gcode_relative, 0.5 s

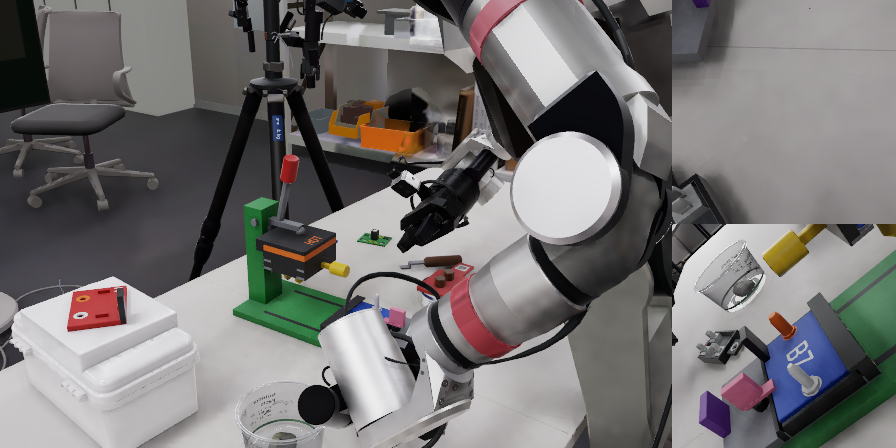R 234 -133 104, -4 96 -26, 77 -13 -62, 40. L 31 207 60, 26 -71 -65, -97 -18 -18, 16. Camera -308 795 590, 56 -73 -39, -79 -61 0

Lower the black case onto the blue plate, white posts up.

T1 G91 G1 X0.0 Y0.0 Z0.0 A0.0 B0.0 C0.0 S40.4
T2 G91 G1 X-5.9 Y50.0 Z-1.1 A-4.3 B8.0 C28.7 S15.5
